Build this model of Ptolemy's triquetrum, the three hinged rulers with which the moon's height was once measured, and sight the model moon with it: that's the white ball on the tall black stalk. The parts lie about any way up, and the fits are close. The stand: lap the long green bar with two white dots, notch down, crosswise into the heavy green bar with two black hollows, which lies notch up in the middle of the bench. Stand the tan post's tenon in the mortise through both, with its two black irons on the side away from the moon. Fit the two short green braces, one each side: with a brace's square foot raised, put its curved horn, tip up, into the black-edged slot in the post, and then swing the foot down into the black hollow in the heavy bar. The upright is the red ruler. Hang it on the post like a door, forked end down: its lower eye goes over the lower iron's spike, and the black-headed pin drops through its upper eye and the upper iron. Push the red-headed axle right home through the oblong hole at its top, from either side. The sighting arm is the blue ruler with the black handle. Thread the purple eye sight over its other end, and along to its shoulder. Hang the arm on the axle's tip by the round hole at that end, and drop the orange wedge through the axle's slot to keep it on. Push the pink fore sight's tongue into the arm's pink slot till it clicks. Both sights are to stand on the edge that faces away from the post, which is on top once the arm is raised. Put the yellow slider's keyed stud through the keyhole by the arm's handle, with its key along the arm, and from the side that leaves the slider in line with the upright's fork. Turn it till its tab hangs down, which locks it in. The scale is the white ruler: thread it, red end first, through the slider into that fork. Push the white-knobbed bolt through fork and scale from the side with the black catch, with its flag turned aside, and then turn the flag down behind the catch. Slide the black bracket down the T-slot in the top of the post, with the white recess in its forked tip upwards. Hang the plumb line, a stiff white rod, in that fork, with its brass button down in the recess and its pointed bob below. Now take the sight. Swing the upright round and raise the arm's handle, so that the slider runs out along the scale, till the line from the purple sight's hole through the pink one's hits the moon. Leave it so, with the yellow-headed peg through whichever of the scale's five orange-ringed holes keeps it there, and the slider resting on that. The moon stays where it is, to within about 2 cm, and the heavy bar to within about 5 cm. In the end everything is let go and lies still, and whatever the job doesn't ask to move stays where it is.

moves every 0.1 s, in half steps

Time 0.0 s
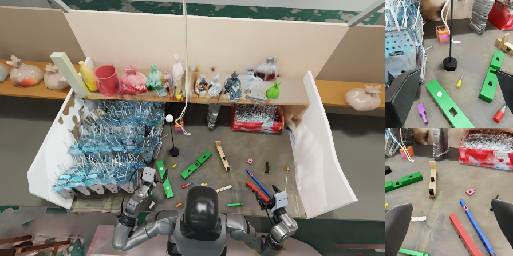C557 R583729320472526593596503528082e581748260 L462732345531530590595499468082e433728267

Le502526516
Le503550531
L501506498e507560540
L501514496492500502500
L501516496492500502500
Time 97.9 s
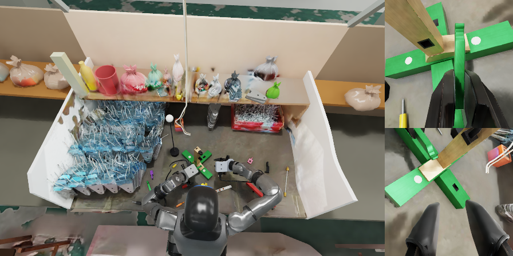C557 R530756360430558542500441580027e582705307 L503768354553565554553524419010e451751309

R456518483560484525500e514556504 L441506473448480506491
R456506483563484525500 L443500481452478504491
R459494485558488521500 L456496490457478500491
R464498481547490519500 L473492497461480493491
R474496485538496515500 L499494509473486494491
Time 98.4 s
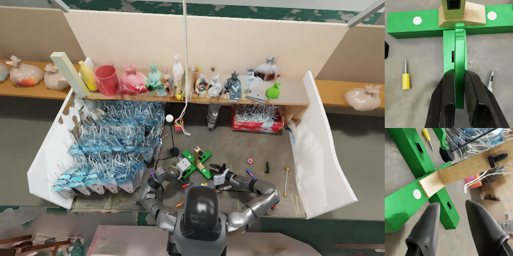C557 R524761357421528554505415552027e583716309 L493767354543580542566504425010e448743315

R478494486530496513500 L509500518483490496491
R485492490521498509500 L518504517489496498491e502474518
R487492491513498509500 L513504513493498500491e496472514
R492492494507498507500 L508504506
R493492496 L508506498495500497490
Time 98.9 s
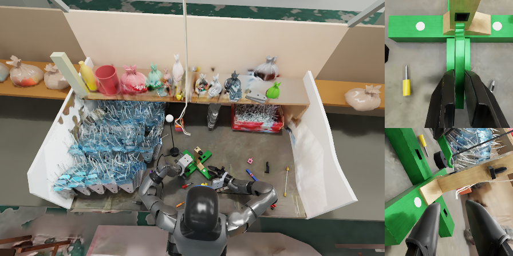C557 R522762356419519556508409542027e582719310 L496767357541582540568501427010e449738318

R494490498
R492492497
R493492496
R493492496
R495492497
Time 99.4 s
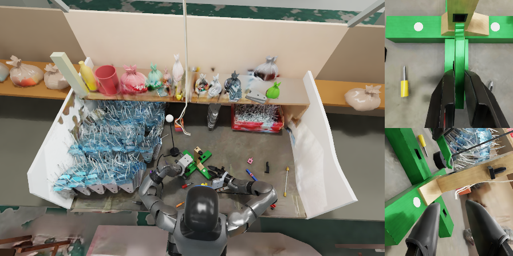C557 R522762356419518556508409541027e582719310 L496767357542582539568500427010e449738318

R495492497
R495492497
R495492497
R495492497
R495492497 L504498501
R495494497 L509498504
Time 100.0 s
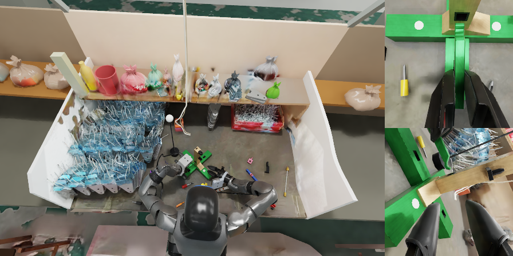C557 R521761355419517555509409541027e582719310 L496767357542582539569499428010e449738319

R497496498 L512498503
L511498505e492480504
L508498503e489476502
L509500501
L512500496
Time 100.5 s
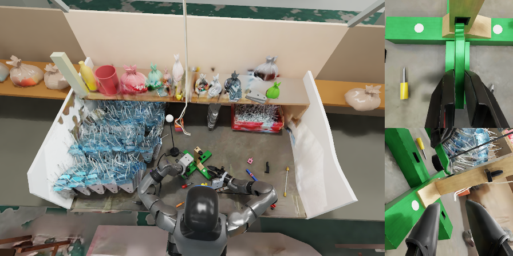C557 R521761355418517555509409541027e582719310 L497767358541582539569499428010e448735319

L507496500
L506494502
L505494503e494484501
L507496504e492482502
L505498503
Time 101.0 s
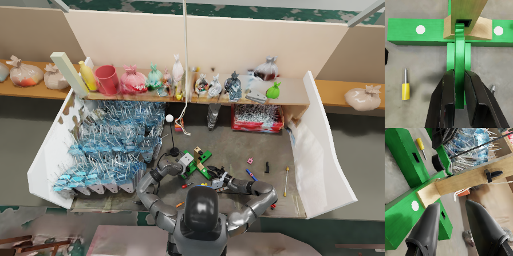C557 R521761355418517555509409541027e582719310 L497767358541582539569500428010e448733320

L509498501
L505494503
L504494505
L507494504
L507494504
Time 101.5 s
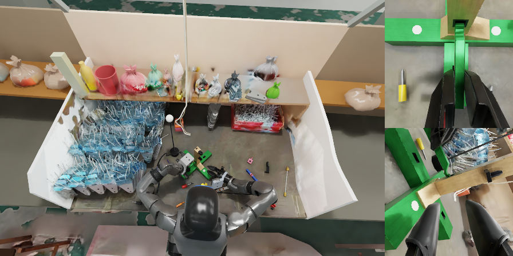C557 R521761355418517555509409541027e582719310 L498767358542582538569499428010e448733320

L508494503
L508494503
L508494503
L507494504
L507494504
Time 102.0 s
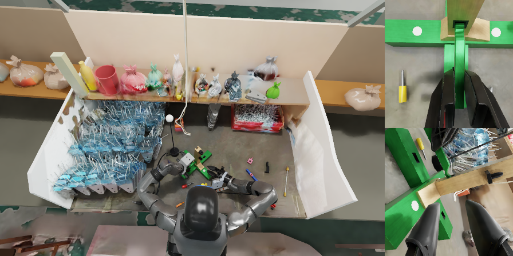C557 R521761355418517555509409541027e582719310 L498767358541582538569499428010e448733320

L506496506
L506496506e499490502
L500500500500500500490
hold
L500498500
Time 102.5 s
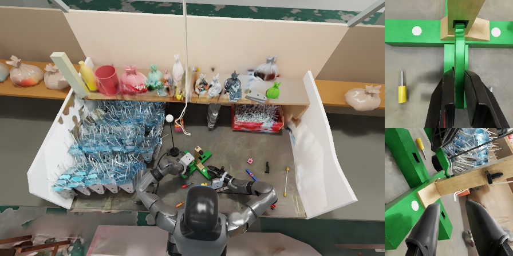C557 R521761355418517555509409541027e582719310 L498767358542583538569498428010e448732320

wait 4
L498496499
L496496495
L496494495504500501490
L498490496506502502490
L502492497
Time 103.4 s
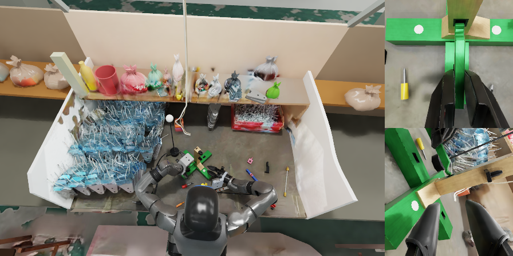C557 R521761355418517555509409541027e582719310 L497767358541582539569500427010e447731320

L501494498
L501496498
hold
hold
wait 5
L501502503499500497490
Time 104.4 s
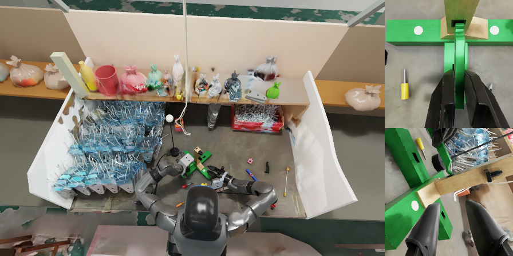C557 R521761355418517555509409541027e582719310 L497766357541582539568501427010e447731319

L504504505
L503504507
L503502507
L502502504
L502502504
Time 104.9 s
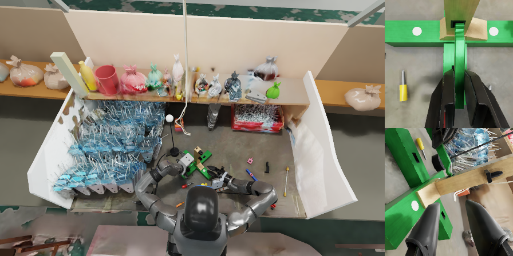C557 R521761355418517555509409541027e582719310 L498766358542582539568499427010e447732320

L504502505
L503500507
L503500507
L503500507
L501500506
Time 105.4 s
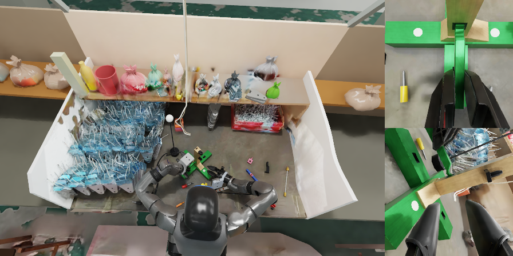C557 R521761355418517555509409541027e582719310 L498767358542582539568499427010e447732320

L501500506
L504500505
L505500503
L505500503
L504502501
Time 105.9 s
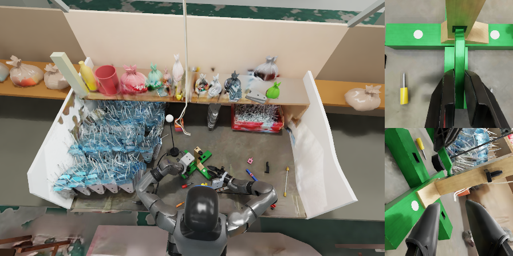C557 R521761355418517555509409541027e582719310 L498766359542582539568500427010e448732320

L503502502
L503502502
L503502502
L504500505
L504500505
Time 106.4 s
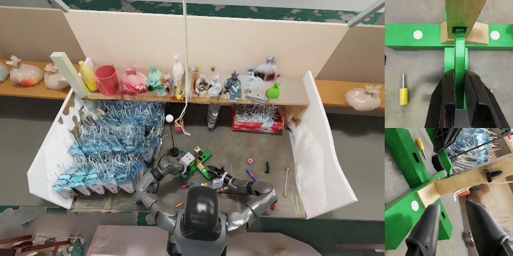C557 R521761355418517555509409541027e582719310 L499767359542582539569499427010e448732320

L502500504
hold
hold
hold
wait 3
L502500501501500498490
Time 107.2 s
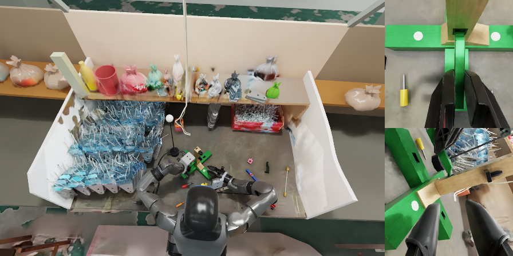C557 R521761355418517555509409541027e582719310 L499767359542582539569500427010e448732321

L503502499502500497490
L503502499505500496490
L501502498506500494490
L500500500506500494490
L500500500503500495490
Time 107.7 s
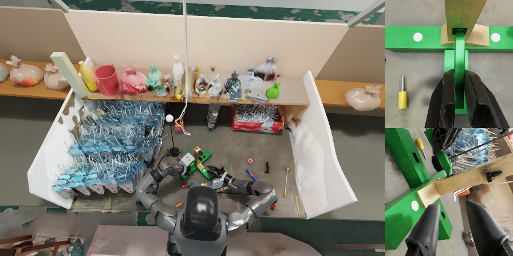C557 R521761355418517555509409541027e582719310 L499767359544579542569500427010e447733319

L501500503503500495490
L501500503504500493490
L499500502506500494490
L499500502505500496490
L499500502505500496490
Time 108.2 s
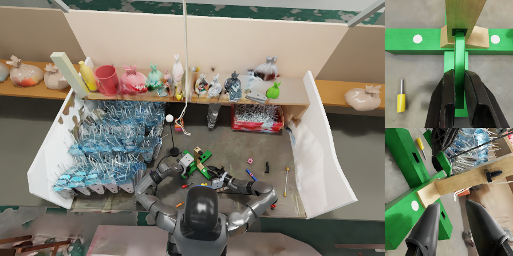C557 R521761355418517555509409541027e582719310 L499768360547577543568500427010e446734318

L500500500505498496490
L502504501513498487490
L502506504520500480490
L504508505525500476490
L504506508525500476490
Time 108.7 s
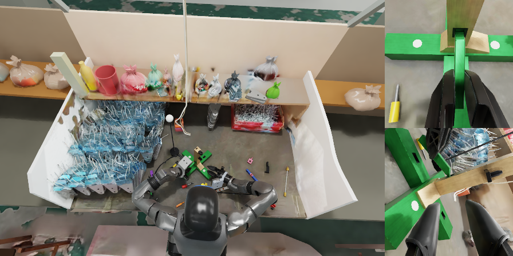C557 R521761355418517555509409541027e582719310 L500769360556565552569499428010e442738312

L506506506525500476490
L503506507527502477490
L504504505525502480491
L502502504520500484490
L501500503511500491491
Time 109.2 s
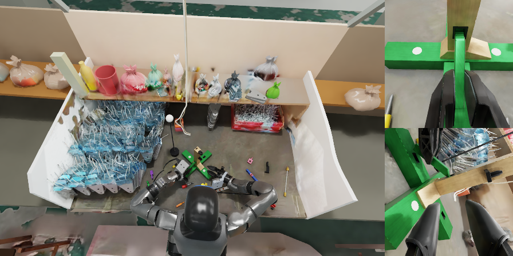C557 R521761355418517555509409541027e582719310 L501771361564547561569500427010e441743304

L502498501506500494491
hold
hold
L498504496
L498504496
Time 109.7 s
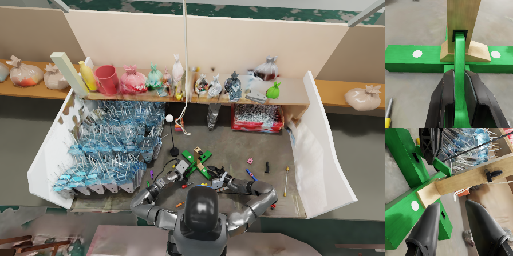C557 R521761355418517555509409541027e582719310 L501771362565544561569500427010e441744304

L499502497
hold
hold
hold
L499502497
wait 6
L500500500504500498490
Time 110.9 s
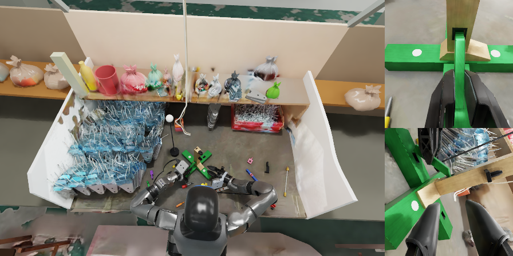C557 R521761355418517555509409541027e582719310 L501771361565544562569500427010e441744303

L502500501506500494490
L502502504507500493490
L504502505507500493490
L502504504507500493490
L502504504507500493490
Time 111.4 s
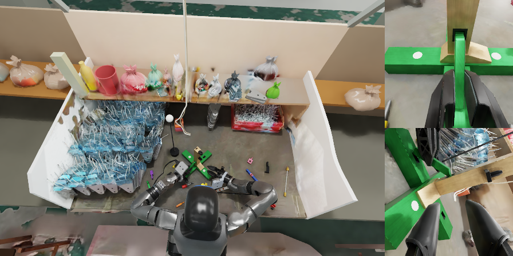C557 R521761355418517555509409541027e582719310 L501771362567538564569500428010e441745302

L502504504508500491490
L502502504508500491490
L502502504509500489490
L502504504510500488490
L502506504508500491490
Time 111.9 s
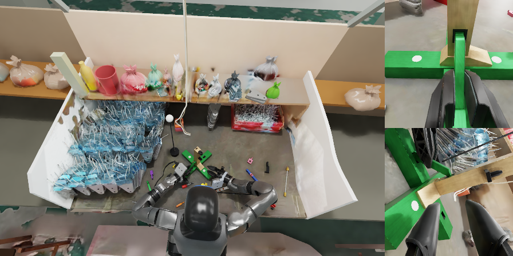C557 R521761355418517555509409541027e582719310 L502772363570528566569500427010e442749300

L501508503506500494491
L502508501
L500508500
L501506498
L501506498
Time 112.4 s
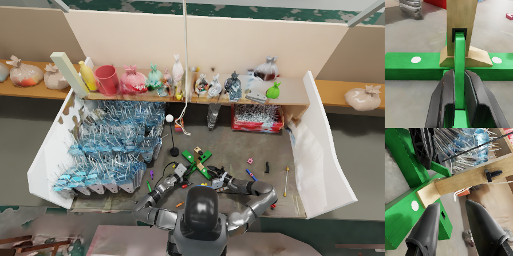C557 R521761355418517555509409541027e582719310 L502772363571524566568500427010e443750299

L501506498
L500506500
L501506498
L501506498
L500500500500500500491
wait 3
L500500500500500500522
L500500500500500500522
L500500500500500500516
hold
